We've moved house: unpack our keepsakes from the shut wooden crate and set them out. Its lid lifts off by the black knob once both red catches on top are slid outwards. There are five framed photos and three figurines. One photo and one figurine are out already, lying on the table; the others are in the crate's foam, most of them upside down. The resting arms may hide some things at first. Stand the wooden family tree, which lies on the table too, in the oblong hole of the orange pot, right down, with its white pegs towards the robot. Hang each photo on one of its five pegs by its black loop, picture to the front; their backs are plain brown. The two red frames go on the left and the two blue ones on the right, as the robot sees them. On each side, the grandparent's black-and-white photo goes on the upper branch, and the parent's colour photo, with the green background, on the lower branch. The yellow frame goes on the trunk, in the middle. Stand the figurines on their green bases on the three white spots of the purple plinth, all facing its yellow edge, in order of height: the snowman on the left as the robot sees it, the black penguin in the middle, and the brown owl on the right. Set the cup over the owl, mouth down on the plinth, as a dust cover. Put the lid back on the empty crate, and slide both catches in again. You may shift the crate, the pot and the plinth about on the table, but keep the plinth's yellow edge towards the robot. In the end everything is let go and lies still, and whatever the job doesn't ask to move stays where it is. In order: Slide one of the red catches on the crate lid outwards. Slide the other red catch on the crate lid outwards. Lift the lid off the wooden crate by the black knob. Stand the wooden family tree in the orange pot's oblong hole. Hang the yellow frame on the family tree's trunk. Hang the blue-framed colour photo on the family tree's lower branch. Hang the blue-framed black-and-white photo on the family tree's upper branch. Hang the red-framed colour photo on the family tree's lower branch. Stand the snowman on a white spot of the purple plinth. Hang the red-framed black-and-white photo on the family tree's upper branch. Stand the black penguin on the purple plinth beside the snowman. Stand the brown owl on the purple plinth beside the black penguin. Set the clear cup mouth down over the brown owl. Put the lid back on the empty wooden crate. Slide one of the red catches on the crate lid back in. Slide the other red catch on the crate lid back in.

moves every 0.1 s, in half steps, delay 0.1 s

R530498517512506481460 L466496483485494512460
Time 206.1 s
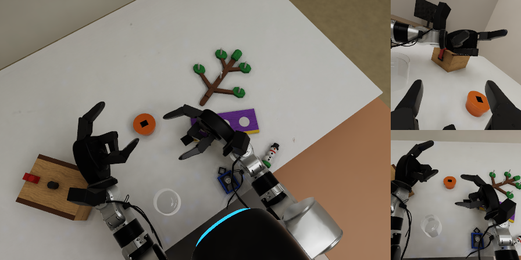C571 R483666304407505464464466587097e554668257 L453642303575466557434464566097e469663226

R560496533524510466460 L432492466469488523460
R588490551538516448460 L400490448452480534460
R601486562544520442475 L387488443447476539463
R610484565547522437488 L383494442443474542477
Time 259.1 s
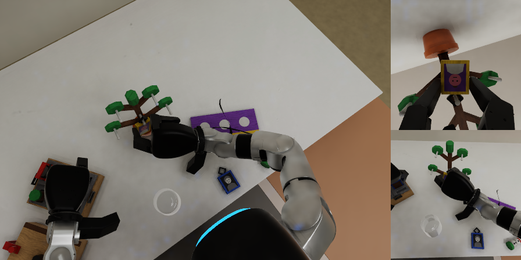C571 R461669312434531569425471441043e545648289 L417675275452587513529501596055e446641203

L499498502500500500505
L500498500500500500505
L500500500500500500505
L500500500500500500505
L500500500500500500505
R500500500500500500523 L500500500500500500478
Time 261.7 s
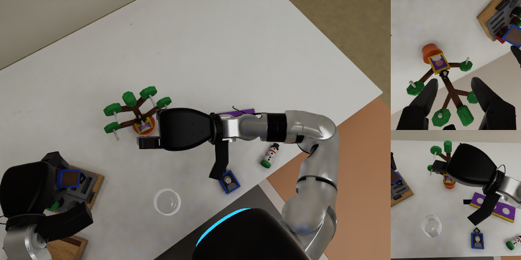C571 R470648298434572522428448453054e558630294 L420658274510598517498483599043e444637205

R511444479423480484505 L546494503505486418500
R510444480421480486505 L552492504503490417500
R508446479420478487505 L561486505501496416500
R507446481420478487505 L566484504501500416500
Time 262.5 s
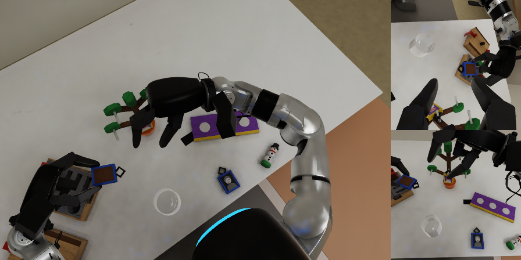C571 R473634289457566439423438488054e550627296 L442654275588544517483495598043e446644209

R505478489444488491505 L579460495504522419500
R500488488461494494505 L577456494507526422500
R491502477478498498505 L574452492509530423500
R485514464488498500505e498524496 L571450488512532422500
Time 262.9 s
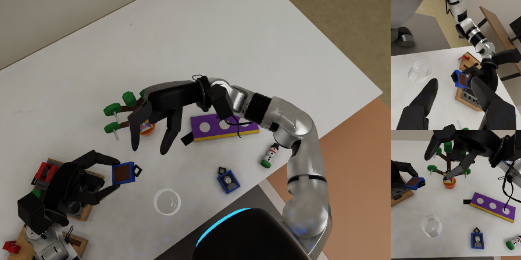C571 R473632286464549421420441500054e547630296 L455648275600497505495498600043e449649212

R487512473494500501505e498520496 L562454487511530431500
R494500491499502502505 L552458488511526441500
R498490503501502503505 L533472493507516467500
R500492504501502503505 L518486495504510486500
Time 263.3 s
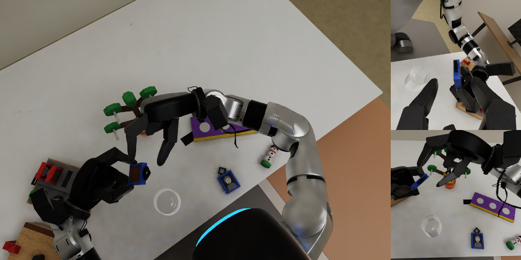C571 R471635282465548419419441500054e547633296 L463641274592461491507491599043e453654214

R498492506501502503505 L508494495
R498492506501502503505 L507498497
R500494504501502503505 L506498499
R500496504501502503505 L506498499
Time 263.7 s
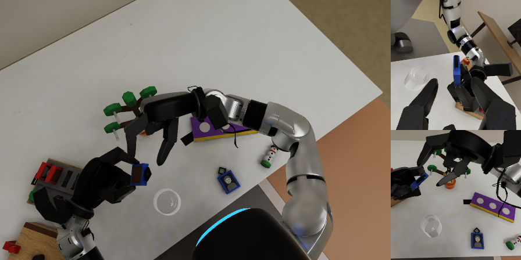C571 R471634282465548419419441500054e547633296 L464641274591461490507491599043e453654214

R501496503499500502505 L506498499
R501498503500500500505 L503498499
R500500500500500500505
R500500500500500500505
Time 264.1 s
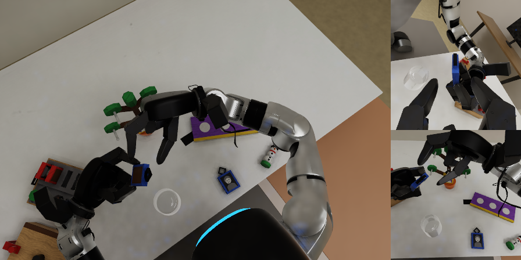C571 R471634282464548420420440501054e547632296 L464641274591460488509491599043e453654214

R500500500500500500505
R500500500500500500505
R500500500500500500470
R500500500500500500470
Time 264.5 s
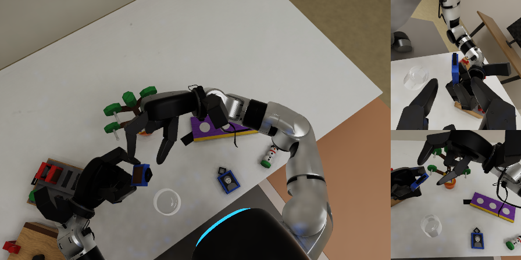C571 R471634282464548420420440501050e547632296 L464641274591460488509491599043e453654214

R500500500500500500480
R500500500500500500495
hold
hold
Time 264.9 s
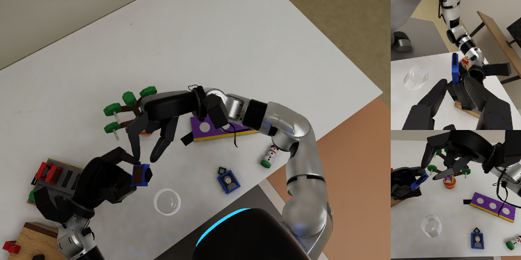C571 R471634282464548420420440501027e547632296 L464641274591461488509491599043e453654214

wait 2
R498506492500500496500
R496512483500500493500
R498514485500500493500
R496516483
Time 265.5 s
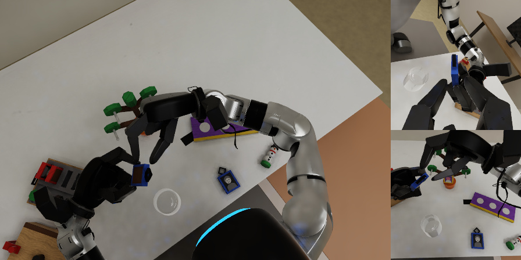C571 R471634281465548420419442501027e547632296 L464641274591461488509491599043e453654214

R494514487
R495516485
R494516484
R495518482
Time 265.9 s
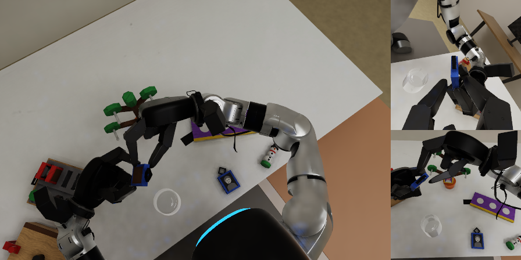C571 R470635279464548420419442501027e548632296 L464641274591461488509491599043e453654214

R495516482
R497514486
R499510490
R500510496
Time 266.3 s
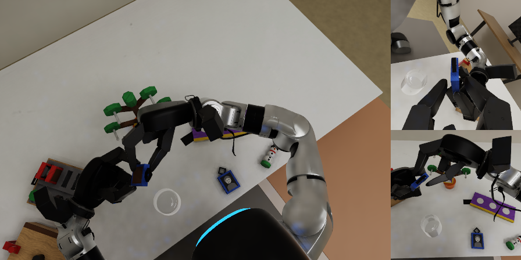C571 R469636277464548420419442501027e547633296 L464641274591461488509491599043e453654214

R500510496
R500508496
R500508496
R499506497
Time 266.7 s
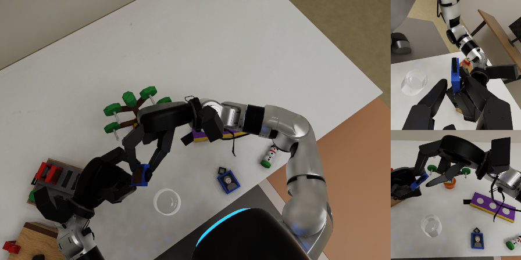C571 R469637277465549420418443501027e547633295 L464641274591461488509491599043e453654214

R501504498
hold
hold
R500500500500500500479
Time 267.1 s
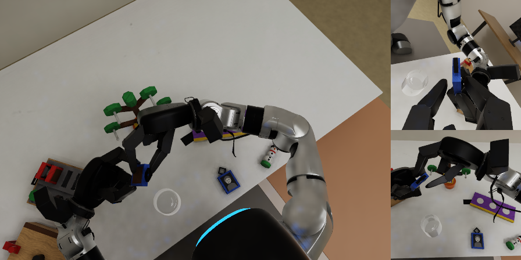C571 R469638277465548420418443501027e547633295 L464641274591461488509491599043e453654214

R500500500500500500479
R500500500500500500489
hold
hold
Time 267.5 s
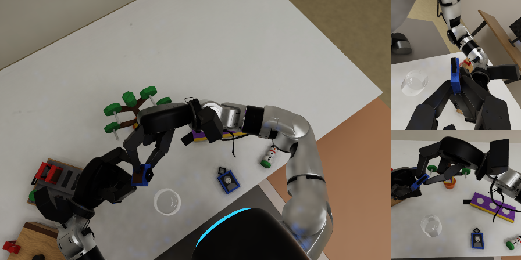C571 R469637277465548420418443501011e547633295 L464641274591461488509491599043e453654214

hold
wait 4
L500500500501500498524
L500500500501500498524
L500500500500498500516
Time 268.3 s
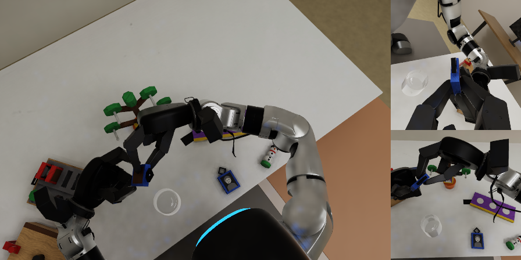C571 R469638276466549420418443501010e547633295 L464641274591461488509490599048e453654214

L502500501500500500512
L503500499500500500509
L501500498498500499508
L500500500498500499507
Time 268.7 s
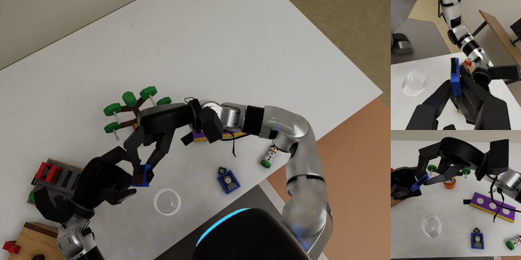C571 R469638276466549420418443501010e547633295 L464641273591461488509490599054e453654214

L500500500498500499506
L500502500500500500506
R520506506494514487500 L472514503500500500506
R541512510486526474500 L444526507500500500506
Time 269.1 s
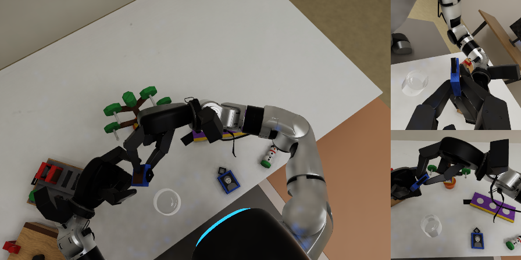C571 R470638278464549421417444504010e551632295 L463640273591460488509490599054e452653215

R557524515476538463500 L438530508497498505506
R556532516468542461500 L448528503495496508506
R547544530465546459500 L460512491493492522505
R540550537465548459500 L464498486495488535505
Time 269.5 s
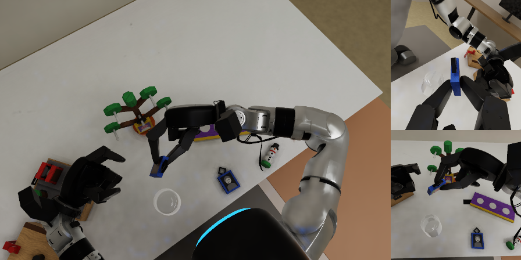C571 R481643283454547425412468535010e564626293 L453644274593464491506491599054e450649218

R533558549462550459500 L460480477495482553506
R530566557462552459500 L457468475496478566506
R524572567460552463500 L458466476495480563505
R521576575458552462500 L465472480496482554505
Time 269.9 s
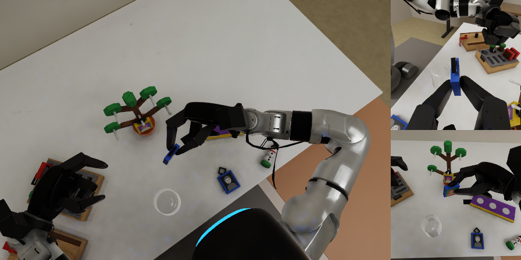C571 R486654293442543431423499564010e569623291 L446639270600499503497495600055e446643213

R514580582457552463500 L479486489498488529506
R511584587459550464500 L489492495500494514506
R505568574469538474500 L496498500500498504505
R503552563480528480500 L496500500501498503505
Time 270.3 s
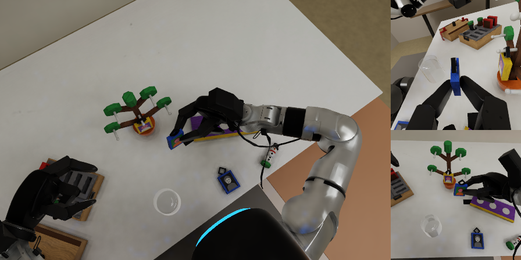C571 R487667306432541439447530579010e565626292 L444637268599511507494495600055e444639210

R494536558489516488500 L496498500501498503506
R485530557494510494500 L496498500501498503505
R492520542499506497500 L496500500499498502505
R501510524 L497500501499498502506
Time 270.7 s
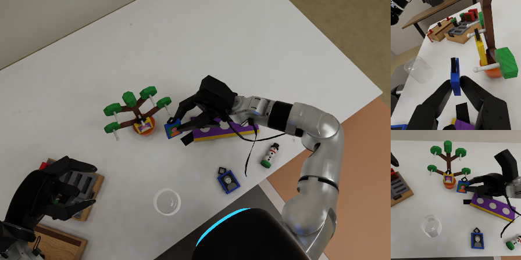C571 R484672314429540442454537581010e560629294 L443637268599512507493495600055e444639210

R505502510 L498500499500500500505
R502500504 L500498500500500500505
R501500506 L500498500500500500506
R501500506 L500500500500500500505
R502500504 L500500500500500500505
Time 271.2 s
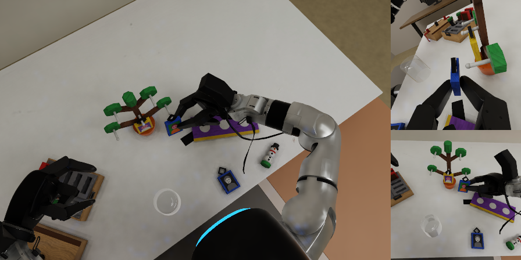C571 R485673315429541442455537581010e559629294 L443637268599512508493495600055e444639210

L500500500500500500506
L500500500500500500505
R500504507495496492500 L500500500500500500505
R500508512490492486500 L500500500500500500505
R498514518490494486500 L500500500500500500505
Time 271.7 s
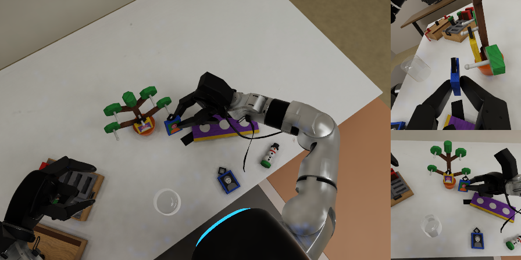C571 R484672316432541440453539579010e557629295 L443637268599512508493495600055e444639210

R500518519494500491500 L500500500500500500506
R498516518 L500500500500500500505
R498508511 L500500500500500500505
R496504510 L500500500500500500505
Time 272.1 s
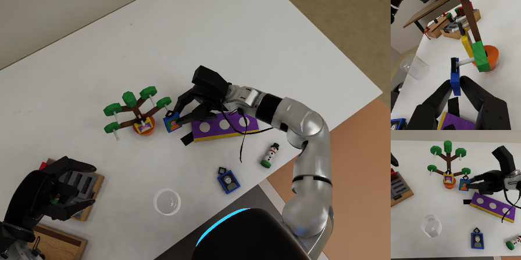C571 R484674318433542438455543578010e552629296 L443637268599512508493495600055e444639210

R494502513 L500500500500500500505
R493502515 L500500500500500500505
R495502516 L500500500500500500505
R496502510 L500500500500500500505
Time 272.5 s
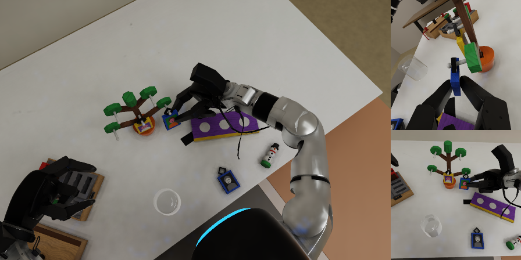C571 R483674320433542438455543578010e550629296 L443637268599512508493495600055e444639210

R498502506 L500500500500500500505
L500500500500500500505
L500500500500500500505
L500500500500500500505
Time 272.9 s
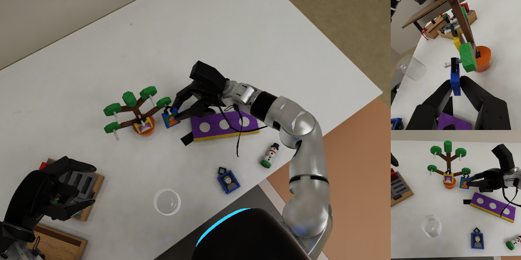C571 R483675321433542439455543578010e549630296 L443637268599512508493495600055e444639210

L500500500500500500505
L500500500500500500505
L500500500500500500505
L500500500500500500505
R498500499500498500540 L500500500500500500505
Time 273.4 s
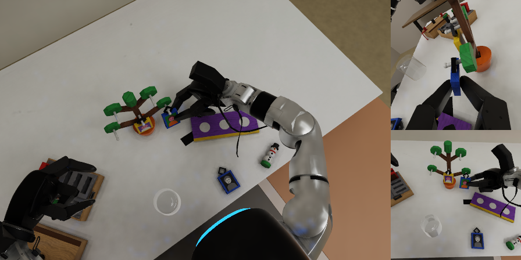C571 R482675321434542438455543578010e549630296 L443637268599512508493495600055e444639210

R498500499500498500540 L500500500500500500505
R500500500500500500540 L500500500500500500505
R503500499501500498535 L500500500500500500505
R503500499500500500526 L500500500500500500505
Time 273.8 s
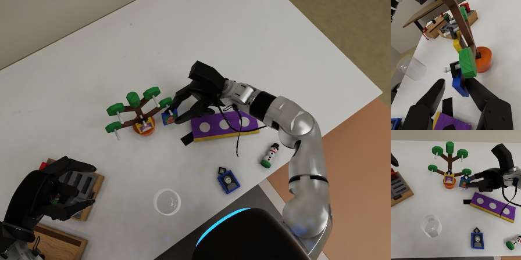C571 R482675321434542438454543578044e549630296 L443637268599512508493495600055e444639210

R503500499498500499518 L500500500500500500505
R502500501498500499513 L500500500500500500505
R502502501500502500510 L500500500500500500505
R500500500500500500508 L500500500500500500505
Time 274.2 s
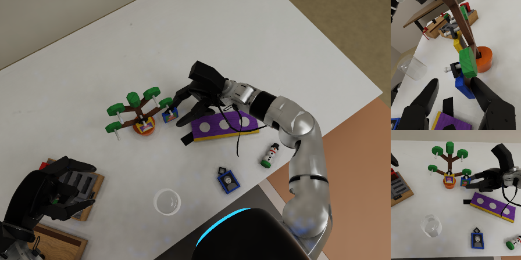C571 R482675321434542438454543578053e549629296 L443637268599512508493495600055e444639210

R498500499500500500507 L500500500500500500505
R500500500500500500506 L500500500500500500505
R498500499500500500506 L500500500500500500505
R520486520500500500506 L500500500500500500505
R543472541500500500506 L500500500500500500505
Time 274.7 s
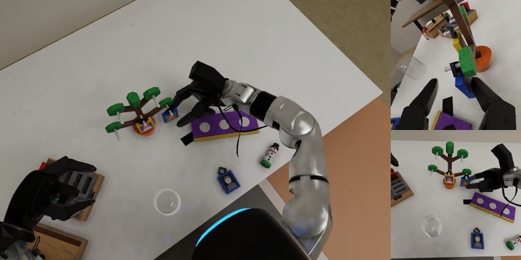C571 R484673322434542437454543577054e549629296 L443637268599512508493495600055e444639210

R551472542503498499506 L500500500500500500505
R548480533504496500506 L500500500500500500505
R547484508512484503505 L500500500500500500505
R548484492522476507505 L500500500500500500505
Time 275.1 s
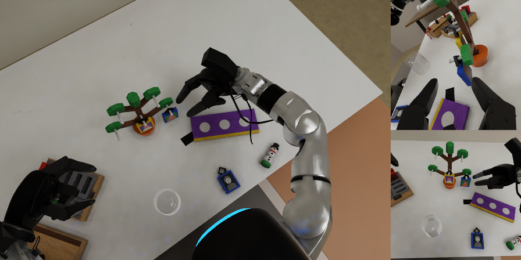C571 R491669327436542436451541577054e553627296 L443637268599512508493495600055e444639210

R561484470535460513506 L500500500500500500505
R565486449540444516506 L500500500500500500505
R560488439546434517505 L500500500500500500505
R552490436548432518505 L500500500500500500505
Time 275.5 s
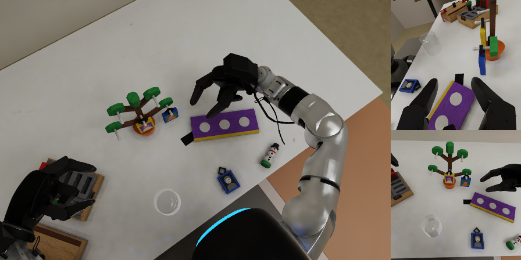C571 R503667322451553431429520567054e562626293 L443637268599512508493495600055e444639210

R545496434549432517505 L500500500500500500505
R542496434549432517505 L500500500500500500505
R537502431549432517505 L500500500500500500505
R534506432548432514505 L500500500500500500505
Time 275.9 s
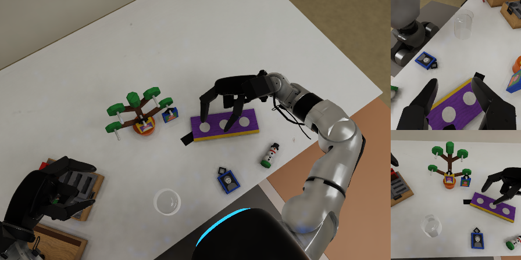C571 R511667310474569433406498534054e567626291 L443637268599512508493495600055e444639210

R531510429546432510505 L500500500500500500505
R527514427545434507505 L500500500500500500505
R520522423544434505505 L500500500500500500505
R515526420544434502505 L500500500500500500505
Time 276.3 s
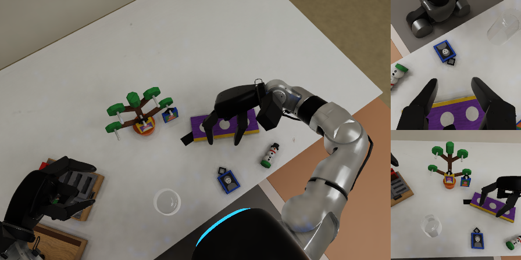C571 R516671296498588452401491486054e570625290 L443637268599512508493495600055e444639210

R508530420540436500505 L500500500500500500505
R506532423539440499505e511504493 L500500500500500500505
R503532440529456499505e509510494 L500500500500500500505
R500530460521472501505 L500500500500500500505
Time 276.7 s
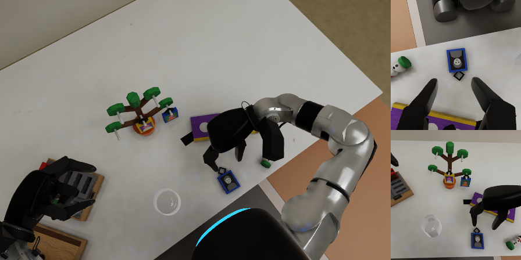C571 R518676285512595472411498455054e571625289 L443637268599512508493495600055e444639210

R498540473511486502505 L500500500500500500505
R504554474502494501505 L500500500500500500505
R504538483499498502505 L500500500500500500505
R501516491497500501505 L500500500500500500505
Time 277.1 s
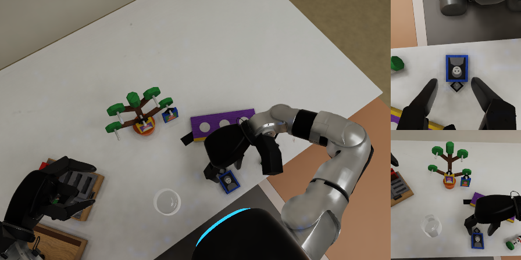C571 R518683281513597478414500449054e571627289 L443637268599512508493495600055e444639210

R499504494497502501505 L500500500500500500505
R500502493496502500505 L500500500500500500505
R500500493497502501505 L500500500500500500505
R499500490494502501505 L500500500500500500505
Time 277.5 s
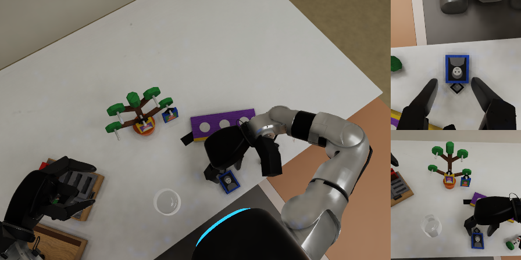C571 R518684281514597479414501449054e571628289 L443637268599512508493495600055e444639210

R498500492496500502505 L500500500500500500505
R499498497497500501505 L500500500500500500505
R499498497497500501505 L500500500500500500505
R498500499498502499505 L500500500500500500505
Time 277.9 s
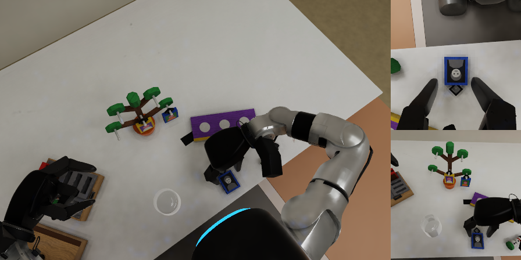C571 R518683280513596477414499449054e571628288 L443637268599512508493495600055e444639210

R500500500500500500505 L500500500500500500505
R500502500500500500505 L500500500500500500505
R501500498500500500505 L500500500500500500505
R500500500500500500505 L500500500500500500505
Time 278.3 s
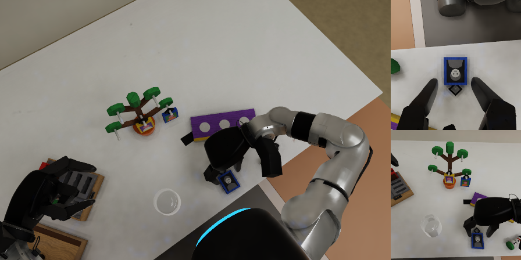C571 R518684280513596476414499449054e571628288 L443637268599512508493495600055e444639210

R502500501500500500505 L500500500500500500505
R503506499500500500505 L500500500500500500505
R501512498500500500505 L500500500500500500505
R501516498503500499505 L500500500500500500505
R501518498502500501505 L500500500500500500505
R502518497500500500505 L500500500500500500505
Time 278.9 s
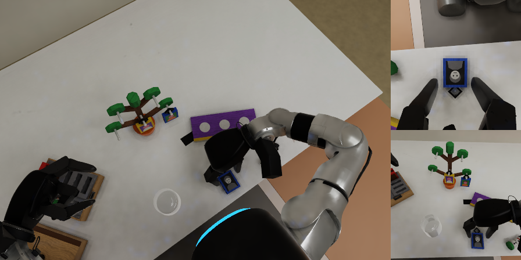C571 R518686280513596477414499450054e571629288 L443637268599512508493495600055e444639210

R500516496500500500505 L500500500500500500505
R502516497501500498505 L500500500500500500505
R504518498501500498505 L500500500500500500505
R502512497500500500505 L500500500500500500505
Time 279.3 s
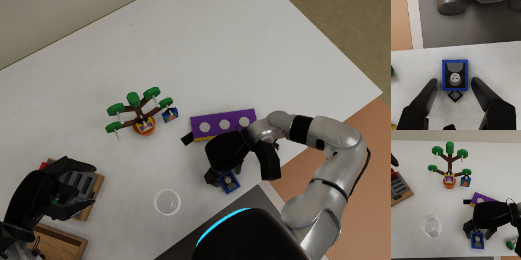C571 R518688279513596477414499449054e571631288 L443637268599512508493495600055e444639210

R503508499500500500505 L500500500500500500505
R501504498500500500505 L500500500500500500505
R501502498500500500505 L500500500500500500505
R501502498500500500505 L500500500500500500505
